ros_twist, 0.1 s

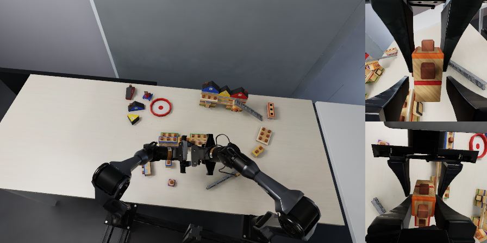R 242 -27 195, 31 36 -88, 93 7 36, 31. L 254 -9 161, 20 -93 -32, -93 -7 -36, 57. Camera -120 43 1056, 51 3 -86, 10 -99 3

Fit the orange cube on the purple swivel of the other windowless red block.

right_twist: {linear: {x: 0.000, y: 0.000, z: 0.000}, angular: {x: 0.00, y: 0.00, z: 0.00}}
right_gripper: {position: 0.020}
left_twist: {linear: {x: 0.000, y: 0.000, z: 0.000}, angular: {x: 0.00, y: 0.00, z: 0.00}}
left_gripper: {position: 0.052}
